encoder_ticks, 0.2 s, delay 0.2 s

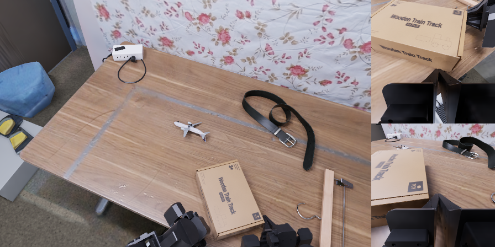R joints 5 105 26 53 -21 -9, 392 -153 39, 81 43 -41, 46 -89 -2, 0. L joints -41 91 33 16 -3 -3, 297 4 46, 60 -45 -66, -60 -80 1, 0. Camera 143 13 783, 54 19 -82, 35 -94 1
2102,3242,2342,2650,1812,1949,0,1584,3078,2428,2226,2016,2017,0

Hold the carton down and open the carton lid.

2103,3242,2341,2653,1813,1949,0,1560,3125,2479,2224,1999,2002,0
